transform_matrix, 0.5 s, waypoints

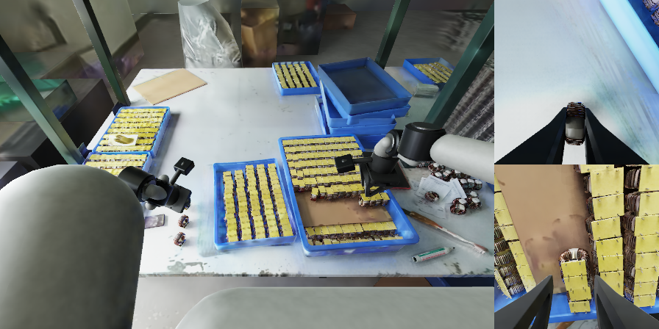R 492 -259 116, 0 1 -100, 100 -8 0, 35. L 511 262 41, 44 -22 -87, -46 -89 -1, 15. Base. Camera 64 64 643, 71 1 -71, 0 -100 -1
right matrix: 0.075 0.997 0.000 0.492 0.997 -0.075 0.012 -0.259 0.012 -0.001 -1.000 0.116; gripper: 0.035
left matrix: 0.770 -0.458 0.444 0.511 -0.400 -0.889 -0.222 0.262 0.497 -0.007 -0.868 0.041; gripper: 0.015
base: 0.000 0.000 0.000

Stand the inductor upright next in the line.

right matrix: 0.073 0.997 0.000 0.493 0.997 -0.073 0.015 -0.260 0.015 -0.001 -1.000 0.109
left matrix: 0.770 -0.459 0.443 0.512 -0.401 -0.889 -0.223 0.263 0.496 -0.006 -0.868 0.033; gripper: 0.009
